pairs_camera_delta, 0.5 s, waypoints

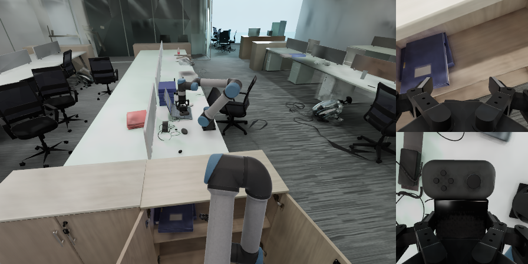R -155 -231 1974, 0 85 53, 95 -16 27, 69. L 75 488 1121, -10 28 95, 97 26 3, 85. Camera 1342, 0 -85 -53

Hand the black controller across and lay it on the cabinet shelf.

R: position x=+59 y=+83 z=-149 rotation rx=+0.1 ry=+7.0 rz=+4.0 grip=-40 | L: position x=+72 y=-152 z=-4 rotation rx=+0.6 ry=-4.6 rz=-18.5 grip=+1
